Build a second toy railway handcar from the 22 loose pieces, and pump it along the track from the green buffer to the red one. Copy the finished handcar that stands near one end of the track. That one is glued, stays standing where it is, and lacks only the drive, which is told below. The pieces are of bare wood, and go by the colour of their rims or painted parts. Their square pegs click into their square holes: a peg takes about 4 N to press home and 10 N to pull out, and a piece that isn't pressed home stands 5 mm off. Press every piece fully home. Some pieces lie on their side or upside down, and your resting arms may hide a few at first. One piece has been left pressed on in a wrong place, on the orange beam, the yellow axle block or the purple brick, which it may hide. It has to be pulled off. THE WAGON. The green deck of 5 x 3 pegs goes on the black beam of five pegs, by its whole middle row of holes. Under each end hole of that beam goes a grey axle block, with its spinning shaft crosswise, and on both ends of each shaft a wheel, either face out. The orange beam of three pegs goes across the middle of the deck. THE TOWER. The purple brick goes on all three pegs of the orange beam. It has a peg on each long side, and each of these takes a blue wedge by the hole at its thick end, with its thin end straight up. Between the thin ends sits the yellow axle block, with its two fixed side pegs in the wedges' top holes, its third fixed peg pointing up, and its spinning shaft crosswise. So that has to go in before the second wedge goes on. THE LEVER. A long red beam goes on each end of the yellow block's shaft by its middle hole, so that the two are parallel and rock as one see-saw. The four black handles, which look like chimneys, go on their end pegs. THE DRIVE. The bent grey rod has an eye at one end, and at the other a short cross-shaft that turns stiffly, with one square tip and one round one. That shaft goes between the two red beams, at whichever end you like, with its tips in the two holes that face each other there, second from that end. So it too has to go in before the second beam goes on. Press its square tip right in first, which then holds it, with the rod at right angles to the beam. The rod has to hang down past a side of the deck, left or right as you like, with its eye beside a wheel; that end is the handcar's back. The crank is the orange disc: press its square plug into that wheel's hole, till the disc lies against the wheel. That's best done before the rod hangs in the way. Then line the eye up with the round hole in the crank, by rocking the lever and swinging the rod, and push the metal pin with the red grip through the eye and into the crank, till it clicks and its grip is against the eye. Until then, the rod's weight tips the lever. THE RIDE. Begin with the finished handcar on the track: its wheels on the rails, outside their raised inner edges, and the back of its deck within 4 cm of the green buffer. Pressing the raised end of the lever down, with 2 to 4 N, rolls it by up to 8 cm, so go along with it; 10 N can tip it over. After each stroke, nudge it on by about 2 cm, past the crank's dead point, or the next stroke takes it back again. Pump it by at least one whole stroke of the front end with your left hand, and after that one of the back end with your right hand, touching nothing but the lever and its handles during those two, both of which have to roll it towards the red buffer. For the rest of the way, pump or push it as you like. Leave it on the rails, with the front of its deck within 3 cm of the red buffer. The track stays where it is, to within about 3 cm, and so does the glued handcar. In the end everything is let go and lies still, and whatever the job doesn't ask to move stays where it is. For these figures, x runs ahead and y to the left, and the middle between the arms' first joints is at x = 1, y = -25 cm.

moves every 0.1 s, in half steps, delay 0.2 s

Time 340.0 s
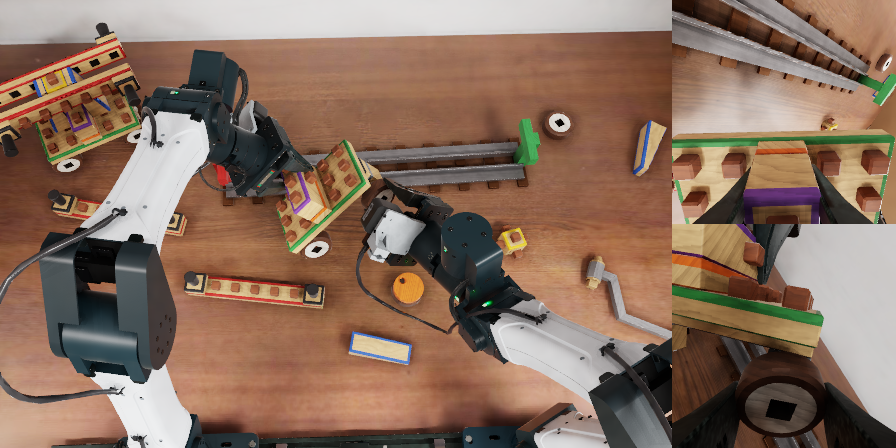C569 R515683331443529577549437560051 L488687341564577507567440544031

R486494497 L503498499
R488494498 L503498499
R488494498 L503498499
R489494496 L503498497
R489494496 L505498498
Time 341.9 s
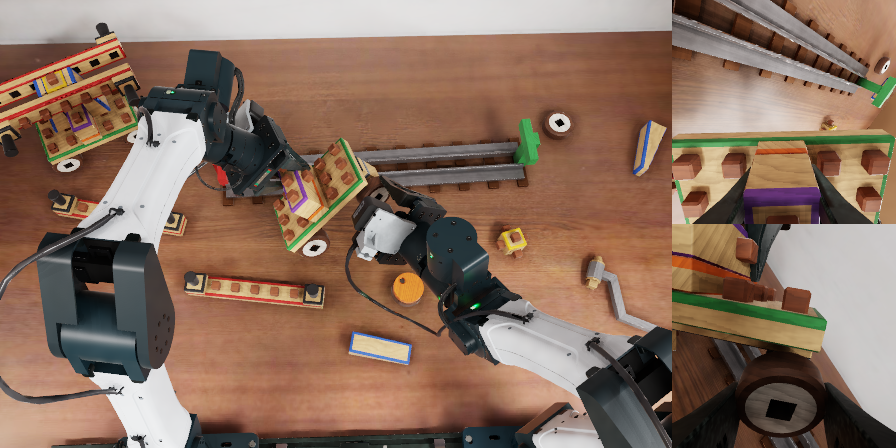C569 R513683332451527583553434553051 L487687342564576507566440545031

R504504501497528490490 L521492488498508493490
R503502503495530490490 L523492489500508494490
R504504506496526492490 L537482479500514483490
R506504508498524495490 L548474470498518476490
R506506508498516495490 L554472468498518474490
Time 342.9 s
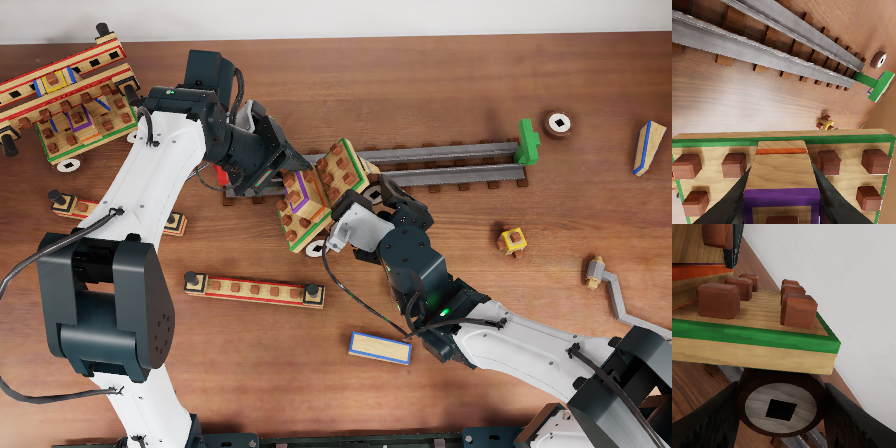C569 R513683333474530592558429540051 L488686341566575506566438543031

R506516506500494500490 L570456452495524465490
R507516505503494503490 L570458452494524464490
R508518503496492499490 L570458450494524464490
R511522500489492494490 L573462447493526466490
R507520498487496494490 L573462447493526466490
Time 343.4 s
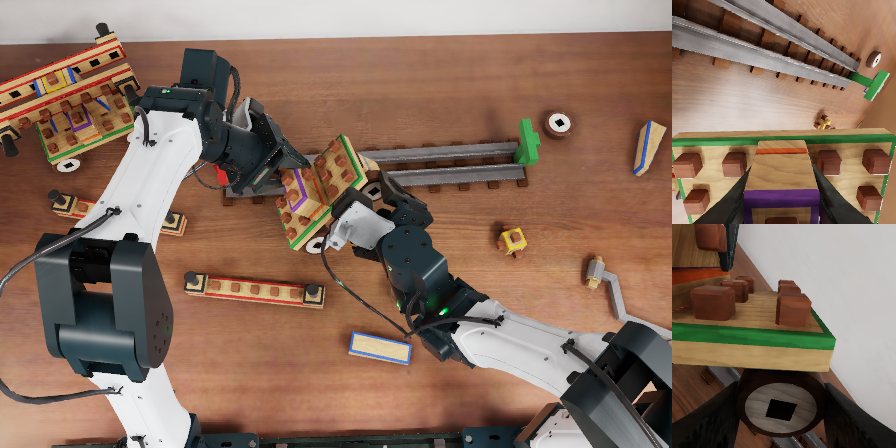C569 R513681334473527592560430538051 L487685342567574507564437543031

R504516501490502492490 L573460449495524465490
R504514501497504497490 L572458451495524465490
R506514500504504499490 L573456449495524465490
R506516500503500499490 L572456451495524465490
R509520499497496497490 L573458447495524466490
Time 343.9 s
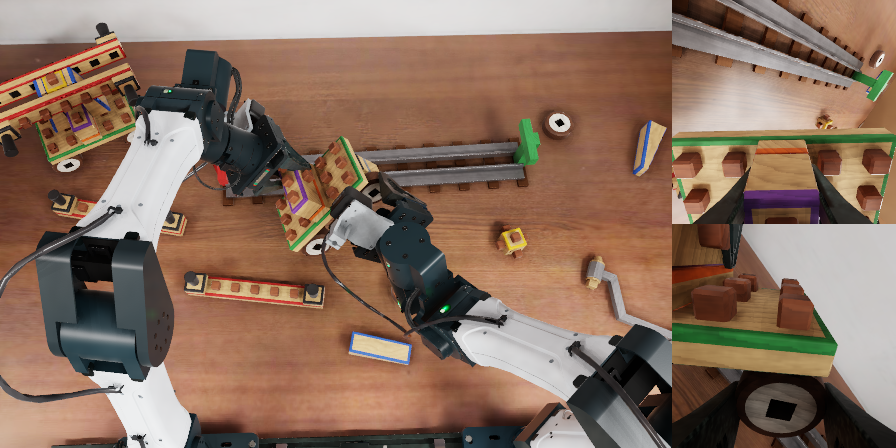C569 R513682334474530592559430540051 L487685342567574507564437543031

R510520497495496496490 L573460447495524466490
R507520498495496496490 L574460445495526466490
R508520496495496496490 L574460445495526466490
R508520496495496496490 L573460447495524466490
R507520498495496496490 L573460447495524466490
R507520498495496496490 L574460445493524466490
R508520496495496496490 L574460445495524466490
R508520496495496496490 L572460447495524466490
R508518496495494496490 L559472457495520477490
R506518494497494497490 L548480466495514483490
R505518493497494497490 L539486473495512490490
R506518494495494496490 L536490476496510492490
R505518491497494497490 L530494481497506497490
R505516491497494497490 L524498485496504499490
R505516491497494497490 L519500488497504501490
R505516491497494497490 L515502488497502503490
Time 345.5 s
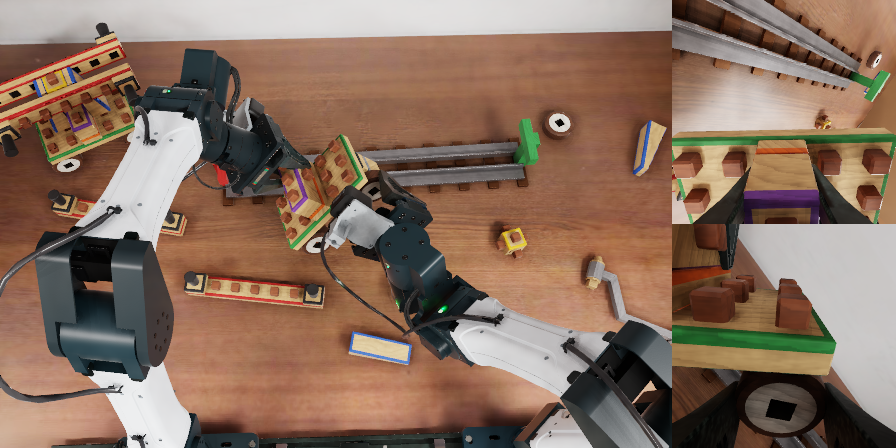C569 R513682334474529592559430539051 L487685342567574507565437543031

R505514491497494497490 L512504491496500505490
R503514491497494497490 L506508496497498508490
R504514489496494499490 L501510498499496510490
R503512491496494499490 L501510498497498509490
R503512491498494499490 L501508496497498509490
R503510491498494499490 L501508498497498508490
R503510491498494499490 L503508499497498508490
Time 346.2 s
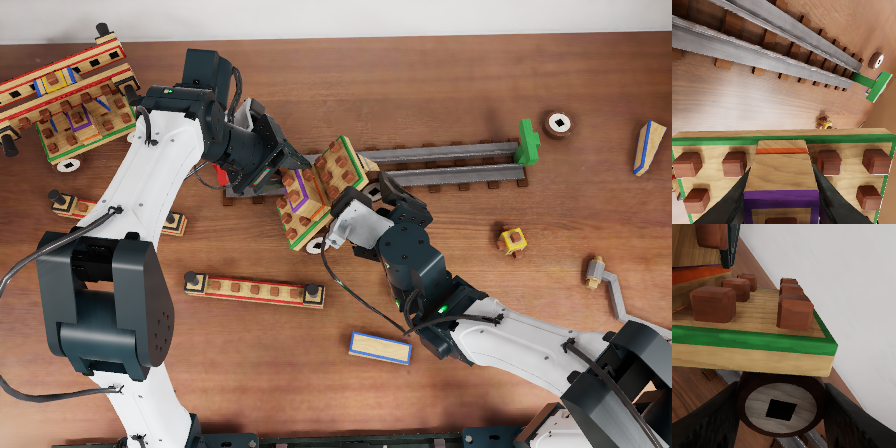C569 R513683334474530592559430540051 L487686342567574507565438543031

R503510491498494499490 L503508499497498508490
R503510491498494499490 L503508499497498508490
R503510491498494499490 L501508498497498508490
R503510491498494499490 L501508498497498508490
R503510491498494499538 L503508499497498508490
R503510491498494499538 L501508498497498508490
R505512491499496497529 L501508498497496508490
R526514498498506495500 L486508504499494508490
R529512502500510494500 L481506506502494507490
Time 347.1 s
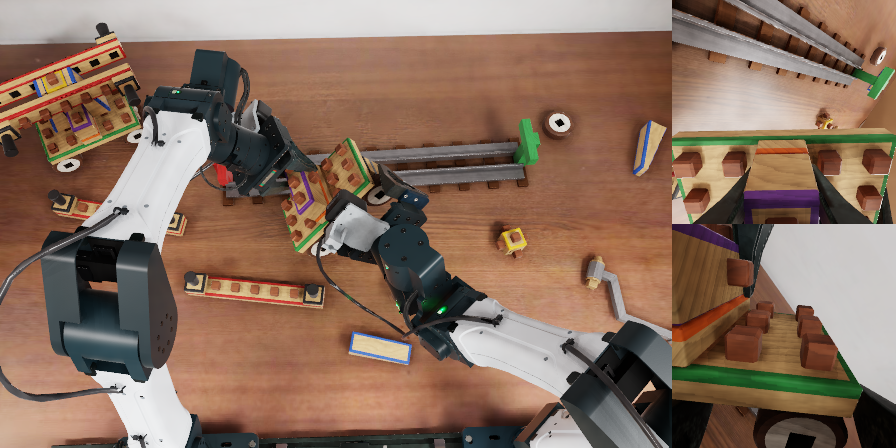C569 R509682332467530589558431544087 L490686341566575505566438543031

R529510502500510494500 L483506505502496505490
R525506502499510496500 L490502503
R529492478501508498500 L494502500
R536482451501508498500 L494500498
R534448433498508499500 L496500499
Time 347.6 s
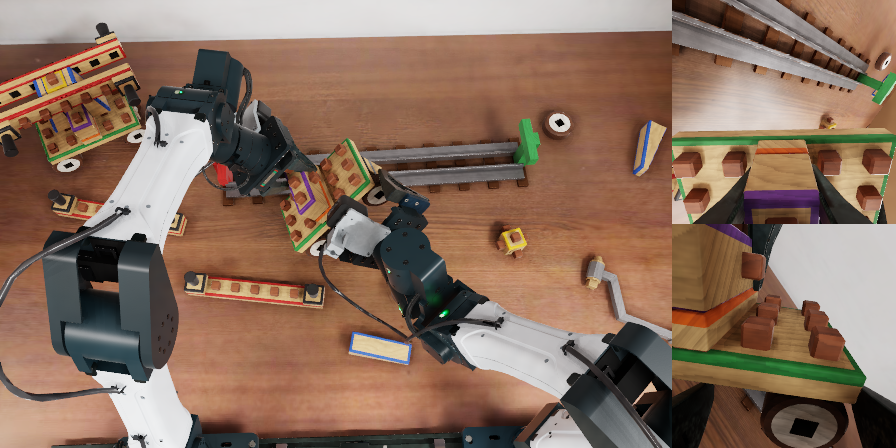C569 R511684331467531589557431545087 L489687342564577506567440544031

R523420428495510502500 L497500497
R520380479487522512500 L497498497
R517348536481536519500
R530342597475552529500 L498496499
R555368627469562534500 L500496500
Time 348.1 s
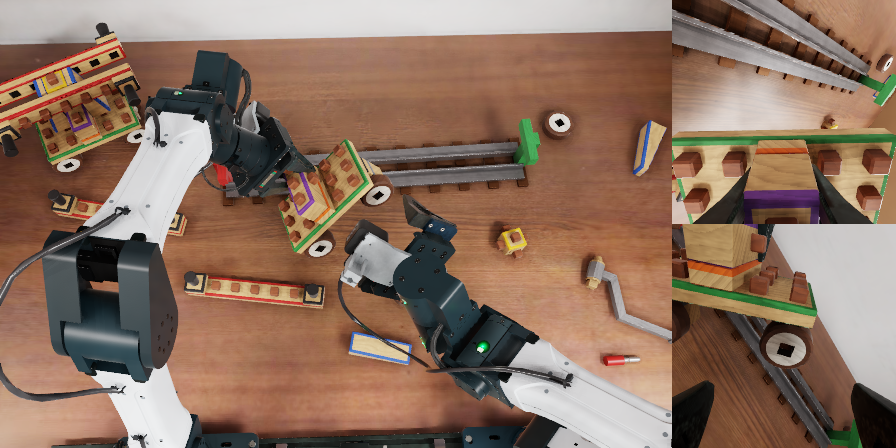C569 R518671320476545586554432550087 L488687341564577506567441545031

R582430641463568534500 L500496500
R588470637460566537500 L501494498
R598498627461566539500 L503494499
R602512620464566543500 L502494501
R611530608468564544500 L502494501
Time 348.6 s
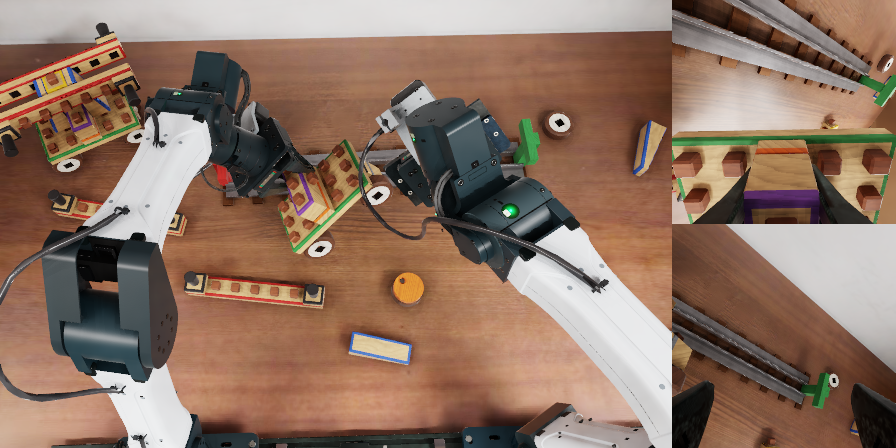C569 R537655345508566575582453533087 L488688341564577506567441545031

R613544601470564543500 L502494501
R618560586471564541500 L502494501
R620568580474564539500 L502494501
R620582569475562540500
R622590564480562540500
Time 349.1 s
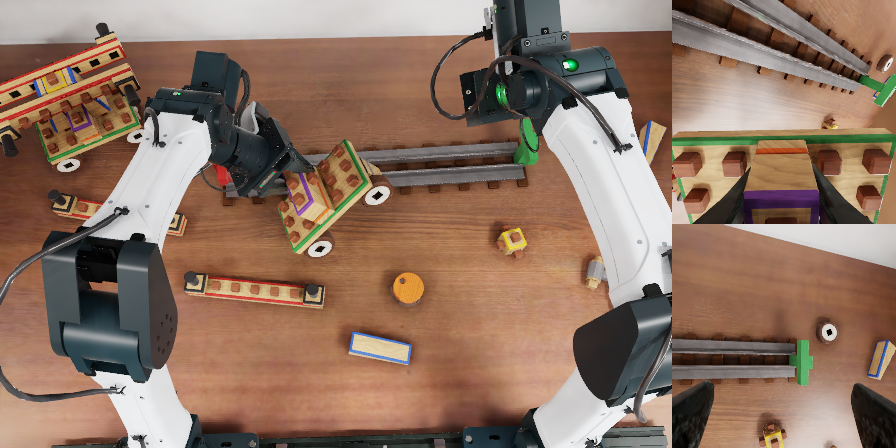C569 R565664363521585548597476500087 L488687341564577507567441545031

R613608554481558536500
R606620549482556534500
R585634547484546528500
R571642546487540525500
R543634540492528518500
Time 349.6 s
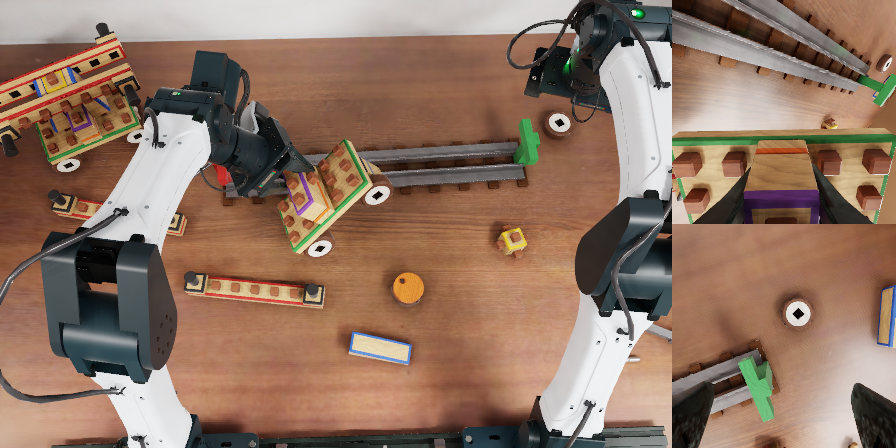C569 R592684373519594527593492464087 L488687341564577507567440544031

R526622541497518514500
R512596532499510508500
R507580523498506506500
R507558511496504505500
R505546504494504504500
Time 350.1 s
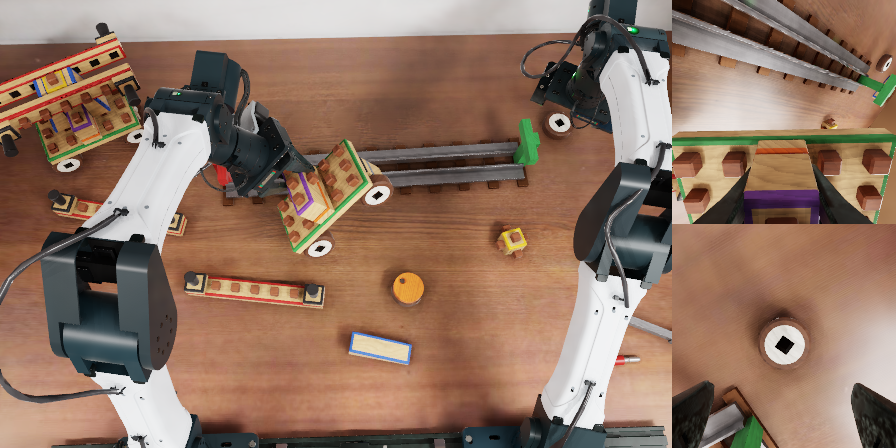C569 R598704380516596524589497454087 L488687341564577507567440544031

R506536502495504502500
R506532502
R506532502
R504532501497504503500
R504526501
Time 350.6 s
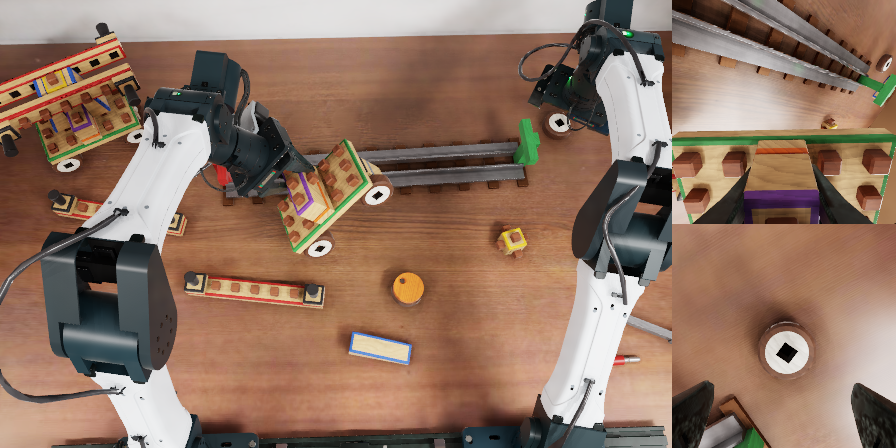C569 R598706380515596523588497453087 L488687341564577507567440544031

R504514501
R501502503
R501498504
R501496504
R501498504
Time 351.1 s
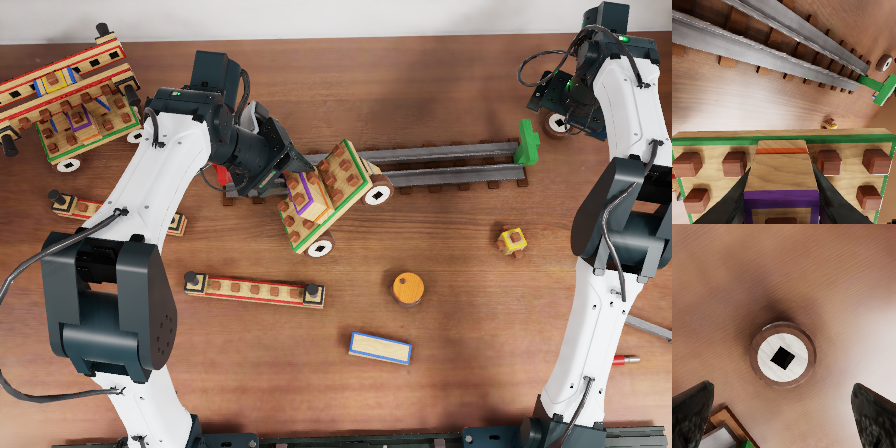C569 R599710380515597521588497452087 L488687341564577507567440544031

R499498502
hold
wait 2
R503514503
R506528506500502500500
R503528503
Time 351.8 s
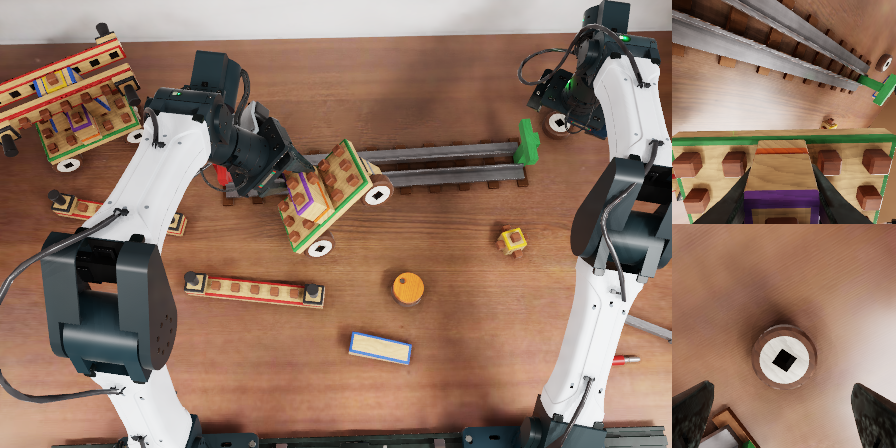C569 R599710381515596522588498452087 L488687341564577507567440544031

R504530499
R504526499
R506526500
R503524497
R504526495
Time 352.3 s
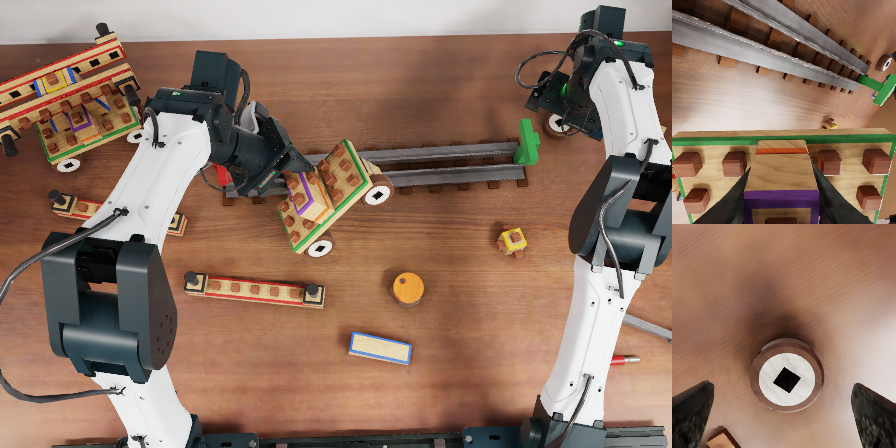C569 R600714383515596523587498451087 L488687341564577507567440544031

R503524497
R503520497
R503520497
R503520497
R501518496
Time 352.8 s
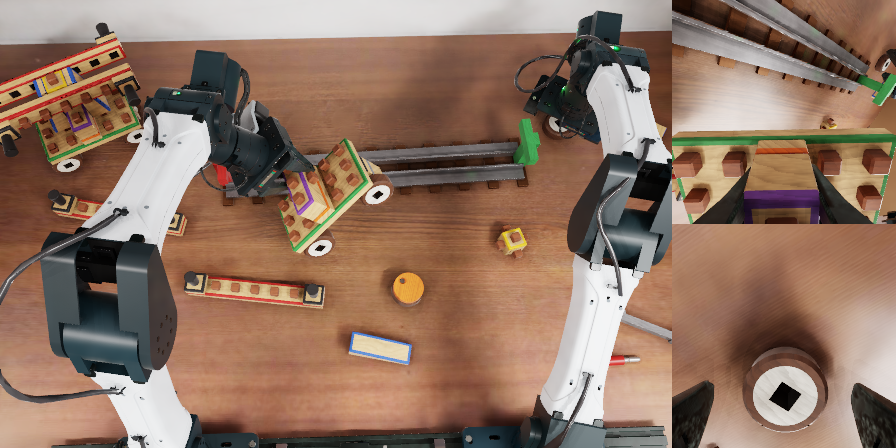C569 R600718383515596523587498451087 L488687342564577507567440544031

R501512496
R501506496
R501502496
hold
hold
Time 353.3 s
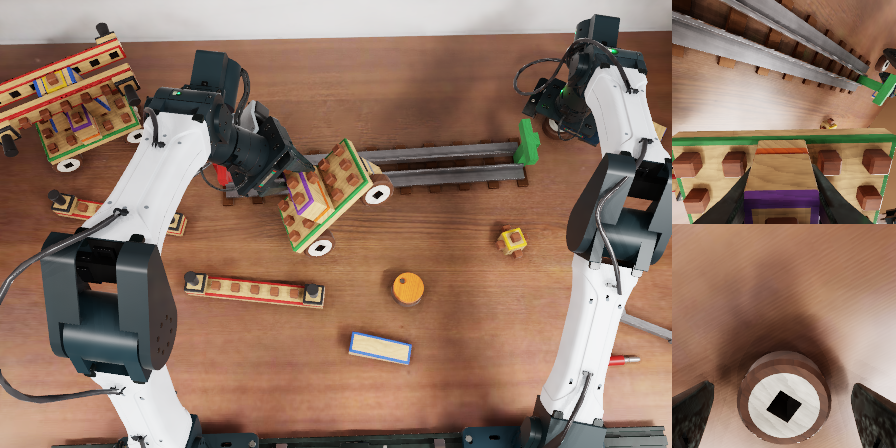C569 R600720383515596522587498451087 L488687342564577507567440544031

hold
hold
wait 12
R499498502500500500460
R499498502500500500460
R499498502500500500460
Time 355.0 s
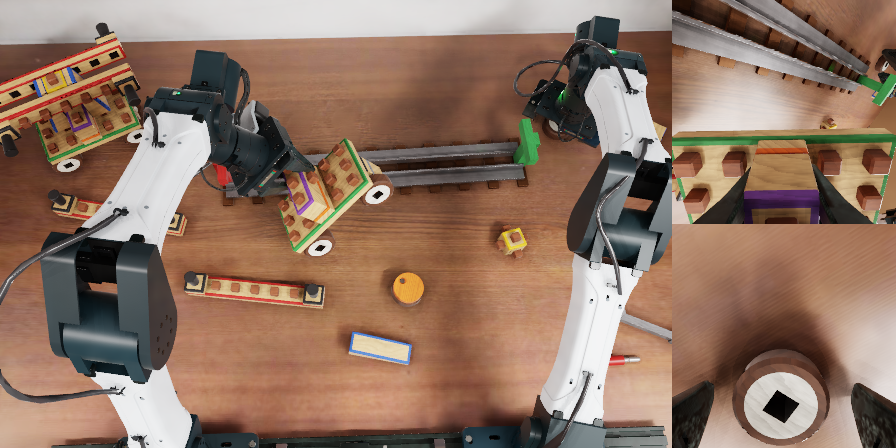C569 R600720382515597521587498451067 L488687342564577507567440544031

R499498502500500500460
R499498502500500500460
R499498502500500500460
R499498502500500500460
hold
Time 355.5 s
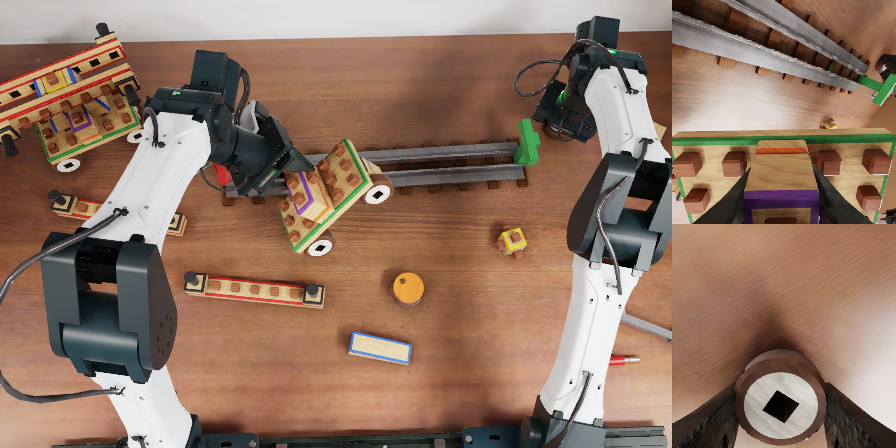C569 R600720382515597521587498451051 L488687342564577507567440544031

R501498504
R501498504
R501500504
R500504500
hold
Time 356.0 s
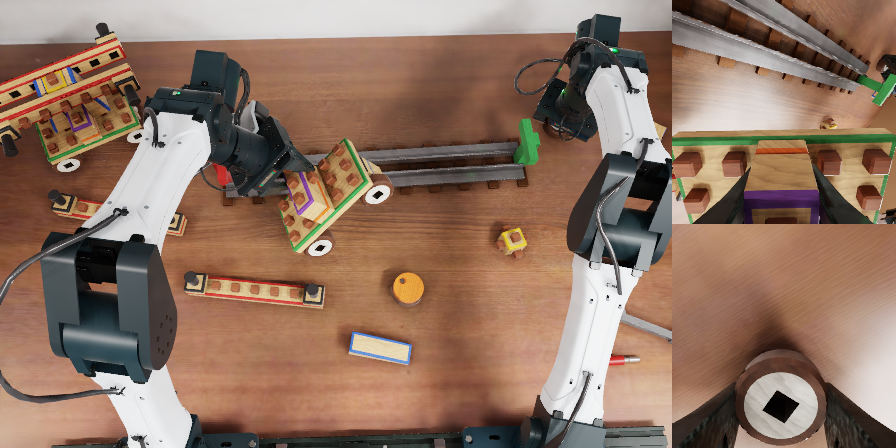C569 R600719383515597521587498451051 L488687342564577507567440544031

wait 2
R500472500 L508476488510510501490
R498440499 L518452479521520501490
R480394491503484503490 L521416469534526501490
R460362486508468507490 L525394464542530502490
R430342463511442512490 L522386461544528502490
R411308458524424517490 L517390464544526502490
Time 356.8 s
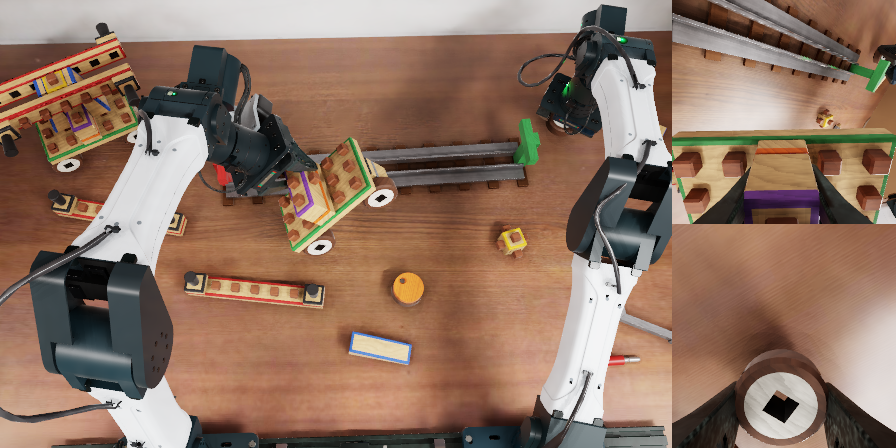C569 R598714378511598514589497455051 L491676338565575510570435531031

R391302435529408519490 L511398462542524502490
R376328412527398520490 L510402459541524504490
R368366393526392522490 L510404453541524504490
R366392381526388522490 L510404448541524504490
R369404372533388522490 L507410443543524504490
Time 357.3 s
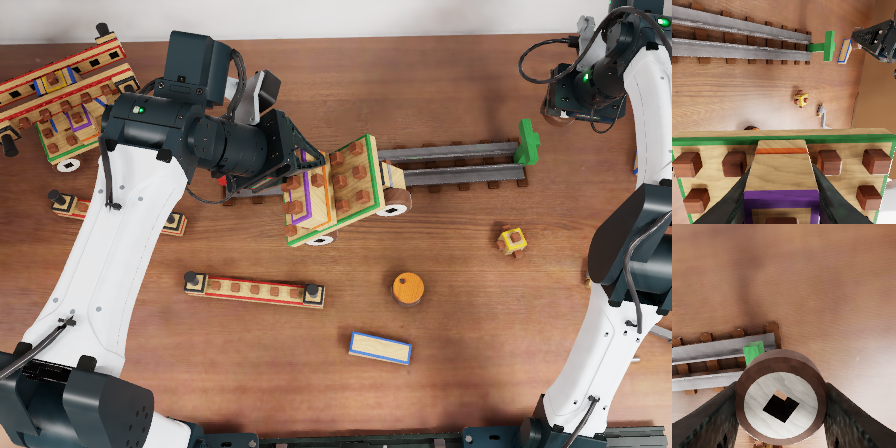C569 R583683365488596527599511503051 L494651328568570521571430501031

R369404365541386523490 L506412441542524506490
R372406358550386526490 L504420434544524507490
R374412350558386529490 L503426429546526508490
R376422345565386531490 L499436423547528510490
R379428342571388533490 L499444419549530511490
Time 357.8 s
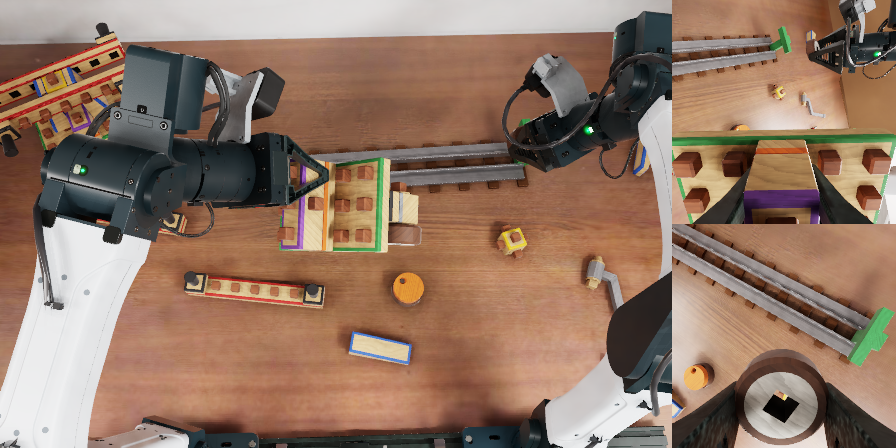C569 R563668340457586527574517565051 L495631312573562529569434471031

R382434340579392534490 L497458416555534513490
R388438342587396537490 L497470412558536516490
R394448349592404539490 L498502415559542520490
R398458354594410541490 L497534423557544526490
R405482382580428536490 L502576446553546529490
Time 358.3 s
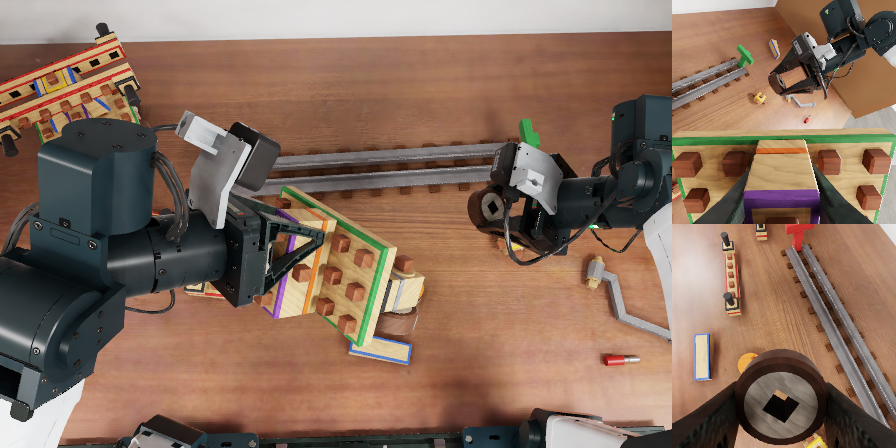C569 R544659311426563523519487597051 L495615288580551533557454432031

R413502408565444531490 L508602465554550534490
R434514435534466523490 L513626486548548534490
R451522451509482516490 L519638500541546533490
R471514467496492511490 L522648510531542532490
R483508471491496507490 L524648510526540530490
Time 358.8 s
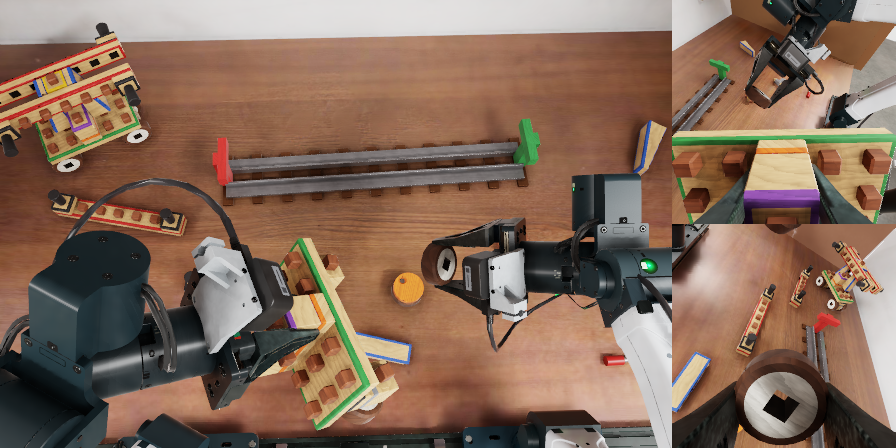C569 R530660298411543518491447584051 L495629274583551524535488407031

R488502473494496506490 L540610512521534526490
R490502475495496507490 L553574512516528522490
R491502476495496507490 L553532518509516516490
R491502476496496505490 L542520525503502516490
R492498480498496506490 L526514528501494515490
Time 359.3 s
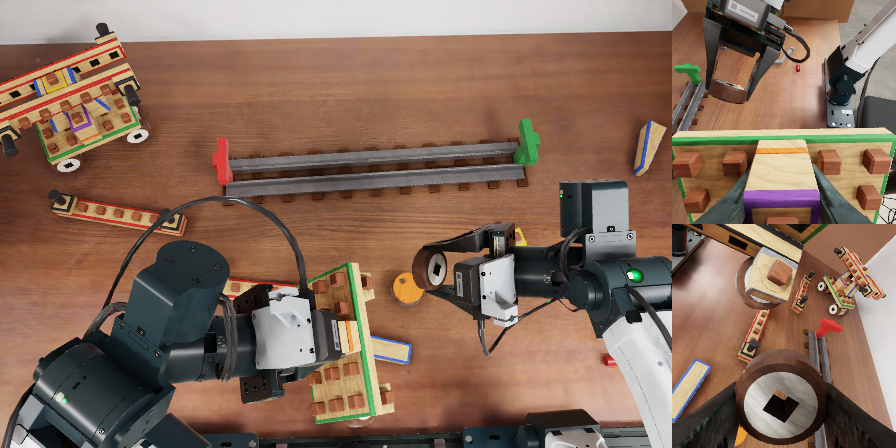C569 R528661296411542516492450586051 L504643272582556511511503401031

R496498488 L515504531503492510490
R498502493 L507508530504490508490
L505510527502492505490
L506510525502492507490
L507510523502494505490
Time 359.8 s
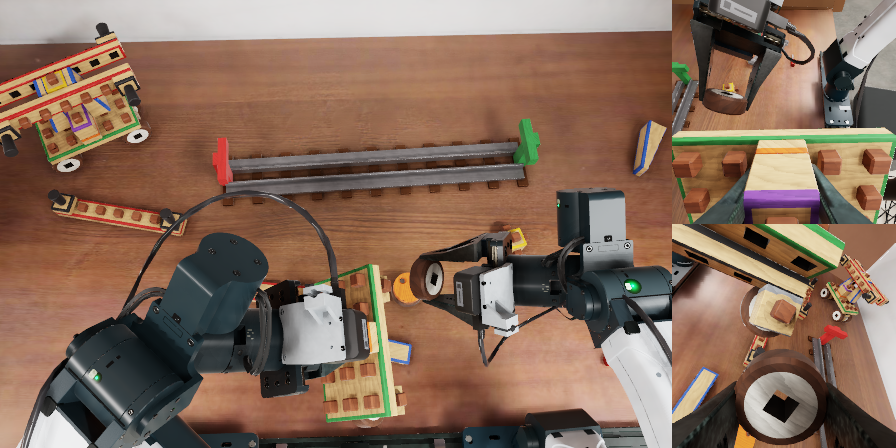C569 R528661294410540514492451587051 L506645273580560509510502401031

L504510520502494505490
L502508513
L502506507
hold
hold
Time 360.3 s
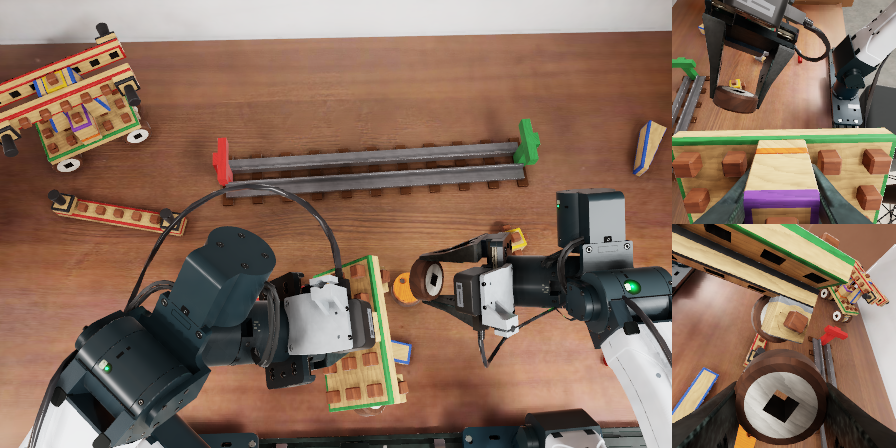C569 R528661294409540514492451587051 L507646276578562513513504401031

hold
hold
R487494495504496499490
R474490491509492499490 L503498499
R470488488507492498490
R476494490504496495490
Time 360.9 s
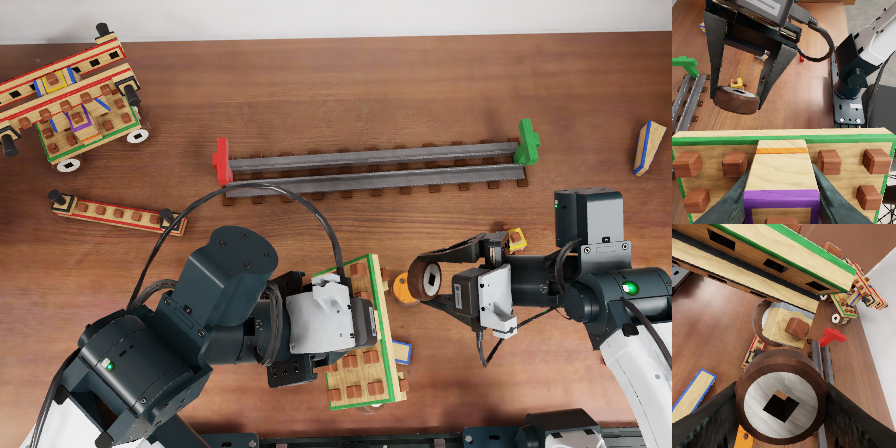C569 R525659293409538513489446584051 L507646276578562513513504401031

R482498496502500494490
R485500499502500494490
R489502500
R491502501499502496490
R494502506
